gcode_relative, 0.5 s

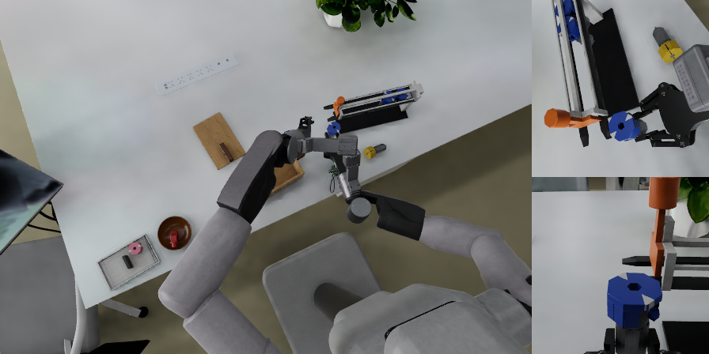R 528 -173 84, 97 -18 -18, -18 -98 0, 25. L 530 -79 216, 25 -54 -80, -80 35 -49, 47. Camera 283 172 1120, 20 -9 -98, -41 -91 0

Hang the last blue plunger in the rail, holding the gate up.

T1 G91 G1 X0.0 Y0.0 Z0.0 A0.0 B0.0 C0.0 S12.2
T2 G91 G1 X10.4 Y-19.7 Z0.7 A-7.0 B11.5 C15.1 S45.6
